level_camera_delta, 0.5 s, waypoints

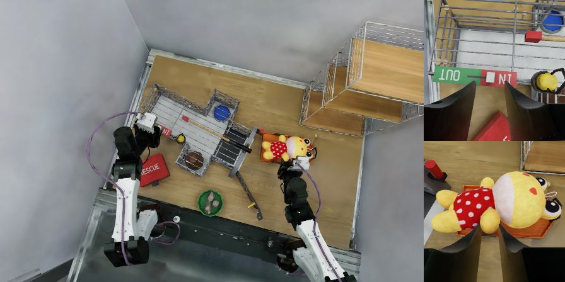R 314 985 112, 11 39 91, 99 -2 -11, 23. L -224 923 233, 33 52 79, 92 0 -38, 40. Camera 1117, 0 98 19, 100 0 0

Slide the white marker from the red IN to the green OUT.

R501478503503501500477 L501502500501500499501
